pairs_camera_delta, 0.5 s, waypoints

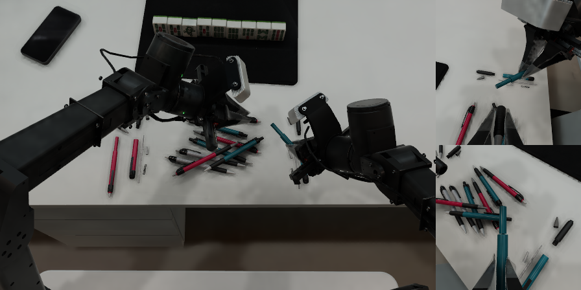R 147 5 819, -55 -10 83, 74 -52 43, 11. L 42 -51 778, 82 19 54, 12 86 -49, 10. Camera 850, 0 -37 -93

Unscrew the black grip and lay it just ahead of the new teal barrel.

R: position x=+47 y=+16 z=+20 rotation rx=-2.9 ry=+20.5 rz=+24.0 grip=-11 | L: position x=+33 y=+2 z=+26 rotation rx=+1.4 ry=-2.8 rz=-6.4 grip=-10
